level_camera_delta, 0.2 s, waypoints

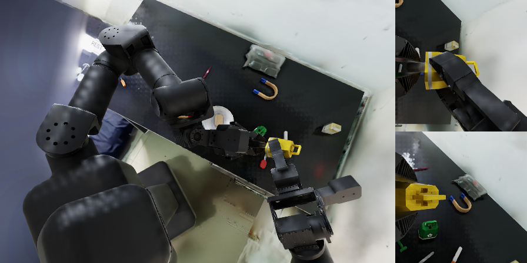R 223 573 79, 6 61 79, 47 68 -56, 40. L 184 592 91, 88 48 -3, -13 19 -97, 14. Camera 808, 0 98 21, 100 0 0

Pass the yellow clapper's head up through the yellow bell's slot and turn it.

R501500500500500500460 L500500500500500500516
